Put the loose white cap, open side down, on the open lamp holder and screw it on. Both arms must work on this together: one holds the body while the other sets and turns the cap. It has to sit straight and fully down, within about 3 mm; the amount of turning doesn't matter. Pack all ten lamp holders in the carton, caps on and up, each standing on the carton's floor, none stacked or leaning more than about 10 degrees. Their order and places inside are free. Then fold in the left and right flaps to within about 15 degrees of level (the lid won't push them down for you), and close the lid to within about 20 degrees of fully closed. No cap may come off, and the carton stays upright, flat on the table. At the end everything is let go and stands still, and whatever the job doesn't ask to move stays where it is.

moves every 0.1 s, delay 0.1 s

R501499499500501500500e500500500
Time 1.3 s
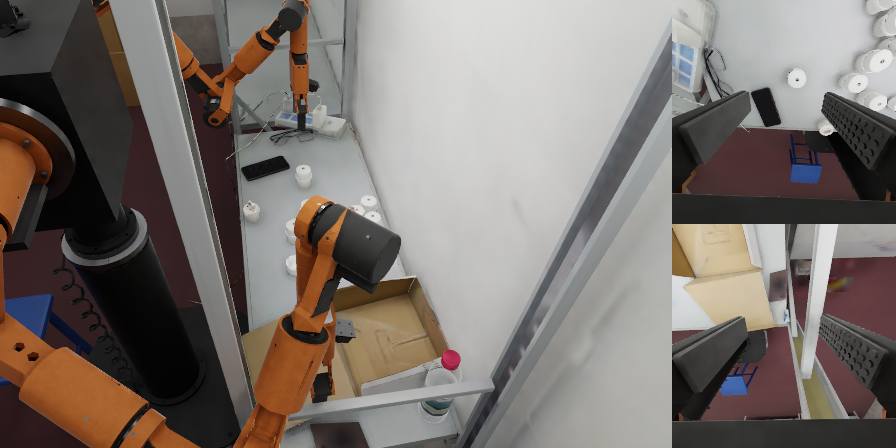C546 R496679336499600497518498402073e477655295 L479704538497600501519502402072e429676533

R507496495502505500500e499499497 L497502502
R512494491503509500500e498499494 L497502502
R516491487505514500500e497498492 L498501501
R519489482506518500500e496498490 L498501501
R522487475507521500500e495498489
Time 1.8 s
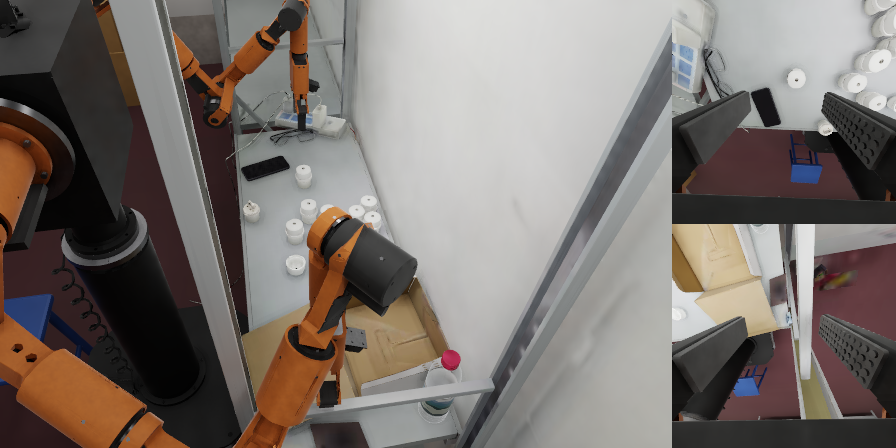C546 R500677333498600503504503400073e477655293 L479704538497600501519502402072e429676533

R523486469509523501500e494497487
R523486463510526502500e493497485
R521487457511528504500e493496483
R517488451512529505500e492495482
R513490446513530506500e490494481
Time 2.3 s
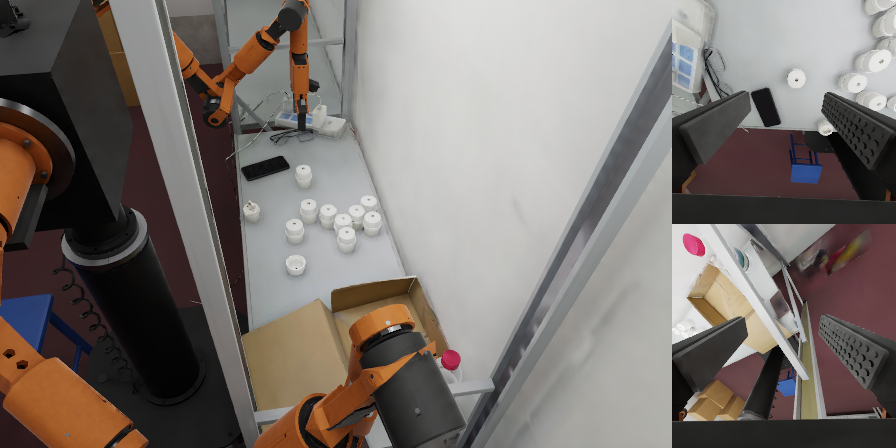C546 R512670315499598521460519410073e473654286 L479704538497600501519502402072e429676533

R507492443514530508500e490493479
R501495442515529509500e489492478
R495497443516528510500e487492478
R488499445517526511500e486491477
R483501449518524512500e485490476
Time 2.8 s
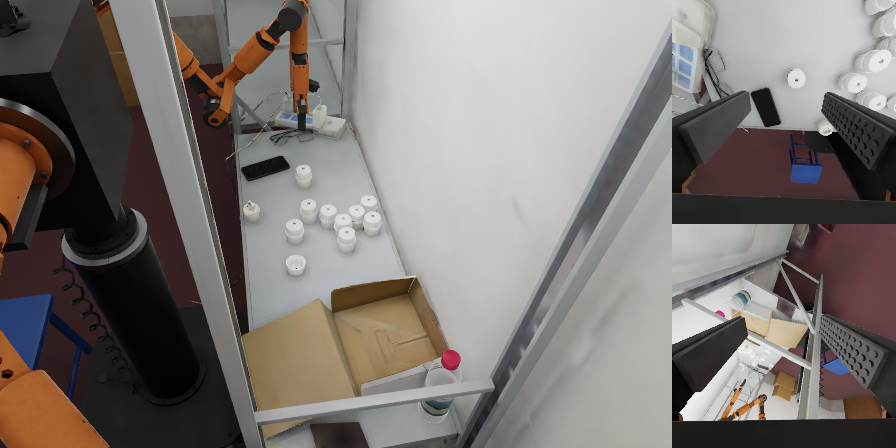C546 R513668287502588547418529450073e468650276 L479704538497600501519502402072e429676533

R478503455518522513500e484490476
R475502461519519512500e483489477
R473501468519516511500e483489477
R471500474519512511500e482488477
R471498479519509510500e481487478
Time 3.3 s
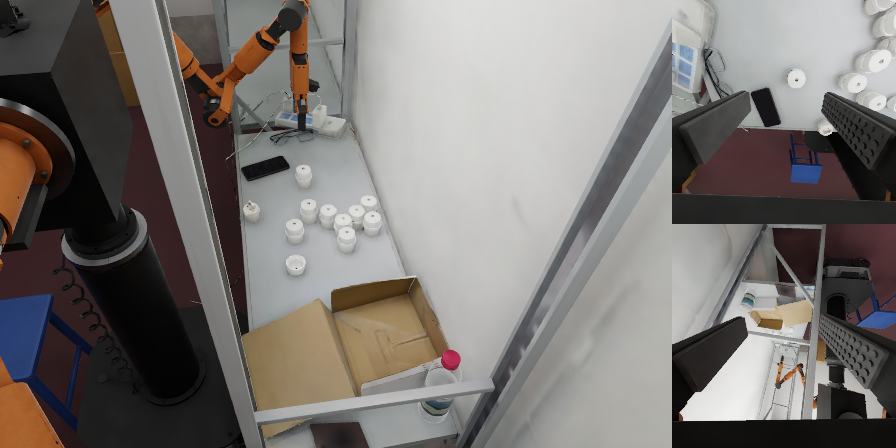C546 R500669267505568573402519490073e459645265 L479704538497600501519502402072e429676533

R471495484518507508500e481488479
R472493489516504507500e481489481
R473492493515502506500e481489482
R475490495514500504500e482489483
R477489496512498503500e483488484
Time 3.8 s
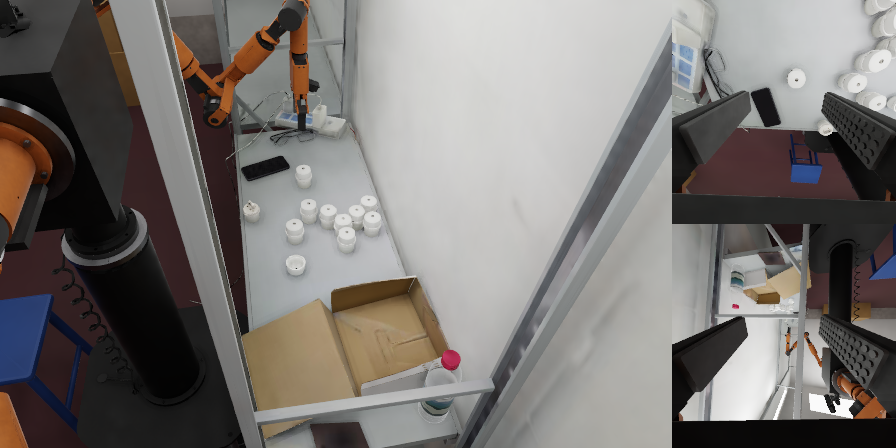C546 R486666261504542590400507501073e450640255 L479704538497600501519502402072e429676533

R479488497510497502500e484489486
R481488498508497501500e485491488
R483489499506497500500e487493490
R485490499505497500500e489494492
R488492499504497500500e491492493
